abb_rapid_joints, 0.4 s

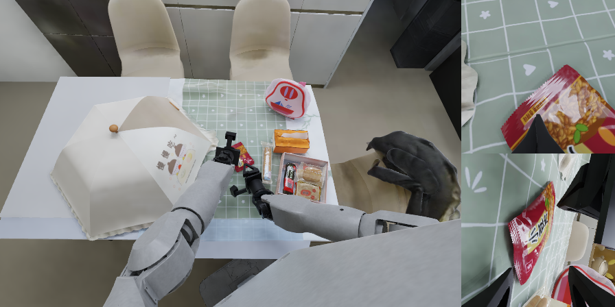R joints 7 -26 41 72 41 -34 -25, 453 -233 41, 90 -19 -39, 39 -6 92, 49. L joints 38 -5 -90 -32 57 8 -5, 571 -221 32, 48 -47 -74, -70 -71 0, 0. Torso joints -42. Base. Head -32 64. Camera 181 19 964, 37 -23 -90, -53 -85 0
T_ROB_R: MoveAbsJ [7.0,-26.0,40.5,72.1,40.5,-34.1,-25.4], vmax, fine, tool0;
T_ROB_R: g_MoveTo 49.1;
T_ROB_L: MoveAbsJ [38.4,-4.7,-90.1,-32.1,57.2,8.5,-4.7], vmax, fine, tool0;
T_ROB_L: g_MoveTo 0.0;
Set_torso [-42.3];
Set_base [0.0,0.0,0.0];
Set_head [-31.7,64.2];

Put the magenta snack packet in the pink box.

T_ROB_R: g_MoveTo 50.3;
T_ROB_L: MoveAbsJ [38.2,-6.7,-90.3,-27.7,57.0,6.9,-2.7], vmax, fine, tool0;
